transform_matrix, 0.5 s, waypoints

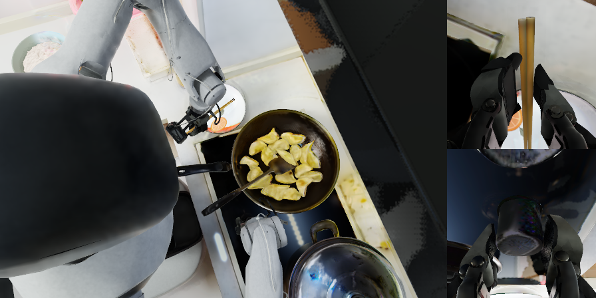R 304 -112 26, 0 16 -99, -100 1 1, 46. L 229 256 50, -29 -11 -95, -38 93 0, 11. Camera 217 -107 1026, 9 26 -96, 95 -32 0
right matrix: -0.009 -1.000 -0.004 0.304 -0.988 0.009 0.157 -0.112 -0.157 0.005 -0.988 0.026; gripper: 0.046
left matrix: -0.879 -0.376 -0.292 0.229 -0.358 0.927 -0.114 0.256 0.313 0.005 -0.950 0.050; gripper: 0.011

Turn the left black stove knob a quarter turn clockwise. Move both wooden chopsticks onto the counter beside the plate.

right matrix: -0.594 -0.799 0.089 0.304 -0.789 0.601 0.130 -0.111 -0.158 0.007 -0.987 0.027; gripper: 0.040
left matrix: -0.881 -0.376 -0.289 0.234 -0.358 0.927 -0.115 0.258 0.311 0.002 -0.951 0.089; gripper: 0.004
